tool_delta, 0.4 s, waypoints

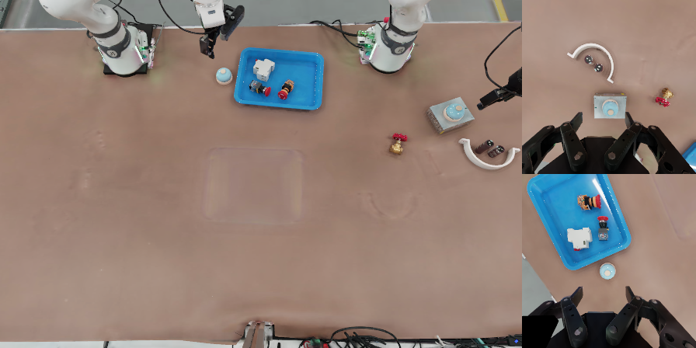R -167 878 790, 0 100 0, -48 0 -88, 83. L 712 859 544, -3 100 8, -94 0 -35, 83. Camera 1039, -2 94 34, 100 2 0

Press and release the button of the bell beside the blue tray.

done
